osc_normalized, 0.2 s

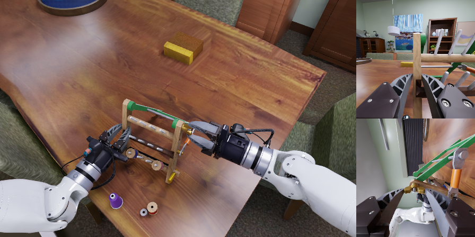R 456 86 225, 17 99 1, -2 2 -100, 44. L 453 300 147, 97 -22 2, -22 -97 0, 16. Camera 84 6 804, 56 18 -81, 30 -95 0

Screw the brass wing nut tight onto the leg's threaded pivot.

[0.001, 0.000, -0.002, 0.048, 0.272, 0.006, 1.00, 0.000, 0.000, 0.000, 0.000, 0.000, 0.000, 1.00]
